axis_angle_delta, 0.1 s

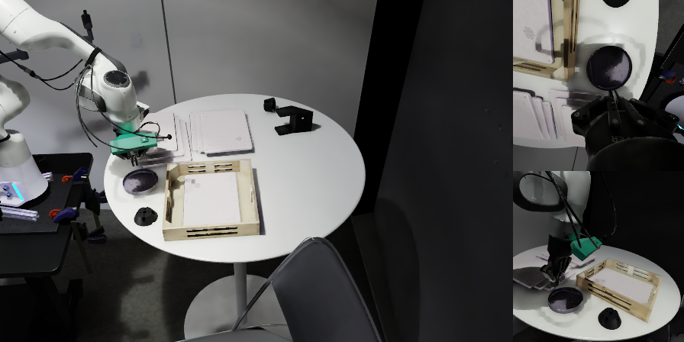R 424 -46 66, -6 15 -99, -95 -32 1, 7. Camera 828 -1202 1006, 0 76 -65, 100 0 0

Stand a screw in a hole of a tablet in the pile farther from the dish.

position: 0.5 -0.4 -0.2; rotation: -0.84 -0.38 0.39 7.8; gripper: 0.7
